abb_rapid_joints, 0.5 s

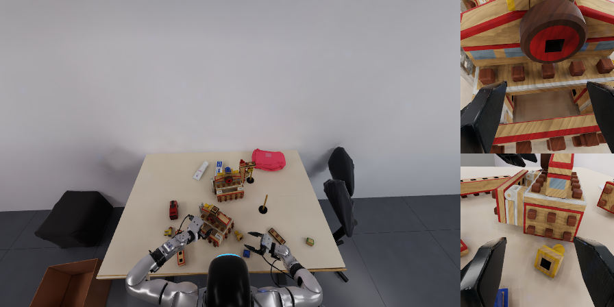R joints -23 -71 46 2 59 -32 45, 253 -95 85, 33 94 -10, 94 -33 7, 54. L joints -43 83 -40 -27 -83 22 5, 306 112 112, 67 -55 -50, -63 -78 2, 66. Camera -61 -8 1004, 70 1 -72, 2 -100 1
T_ROB_R: MoveAbsJ [-23.4,-70.5,45.5,1.8,58.6,-31.9,45.0], vmax, fine, tool0;
T_ROB_R: g_MoveTo 54.3;
T_ROB_L: MoveAbsJ [-43.1,83.0,-40.5,-27.3,-83.4,22.4,5.2], vmax, fine, tool0;
T_ROB_L: g_MoveTo 65.9;

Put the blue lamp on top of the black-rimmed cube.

T_ROB_R: MoveAbsJ [-19.0,-71.4,47.4,10.4,58.0,-37.2,56.3], vmax, fine, tool0;
T_ROB_R: g_MoveTo 55.5;
T_ROB_L: MoveAbsJ [-42.7,83.8,-40.4,-26.7,-83.1,22.2,7.4], vmax, fine, tool0;
T_ROB_L: g_MoveTo 67.3;
